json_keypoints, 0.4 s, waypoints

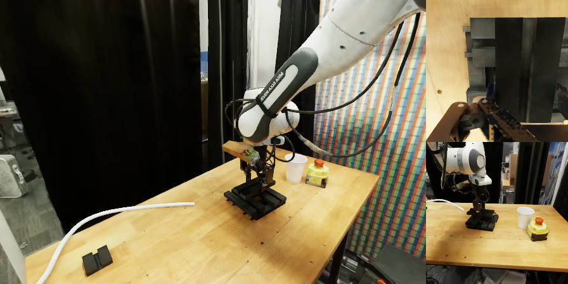R 551 7 78, 0 -1 -100, 100 1 0, 64. Camera 85 488 494, 78 -51 -35, -56 -83 -4
{"arm": {"points": [550.9, 8.0, 197.6, 509.4, 6.3, 77.5, 593.4, 6.8, 77.8]}}

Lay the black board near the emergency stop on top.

{"arm": {"points": [558.3, 7.4, 193.5, 535.9, 7.6, 73.6, 579.9, 7.8, 73.4]}}
